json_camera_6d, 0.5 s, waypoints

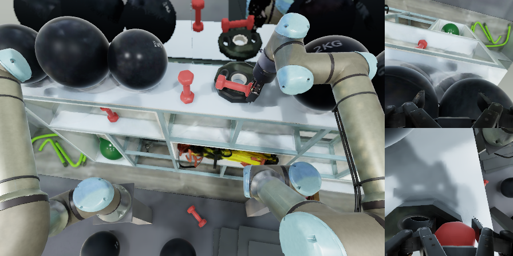R 222 -129 835, -10 41 91, -40 82 -41, 61. L -595 -183 753, 1 -2 100, -100 7 1, 88. Camera 1629, -2 -46 -89
{"right": {"position": [0.222, -0.129, 0.835], "rotation": [0.910, 0.407, -0.083, -0.403, 0.816, -0.414], "gripper": 0.061}, "left": {"position": [-0.595, -0.183, 0.753], "rotation": [0.066, 0.998, 0.016, -0.998, 0.066, 0.008], "gripper": 0.088}}

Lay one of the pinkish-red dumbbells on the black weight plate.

{"right": {"position": [0.222, -0.129, 0.835], "rotation": [0.909, 0.407, -0.083, -0.403, 0.815, -0.416], "gripper": 0.088}, "left": {"position": [-0.595, -0.183, 0.753], "rotation": [0.066, 0.998, 0.016, -0.998, 0.066, 0.008], "gripper": 0.088}}
